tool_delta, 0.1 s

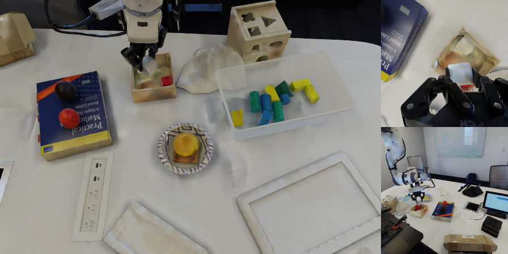R -130 625 527, -12 99 4, 67 6 74, 45. Camera 749, -1 89 46, 100 1 0

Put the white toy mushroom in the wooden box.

R499496514497500504460
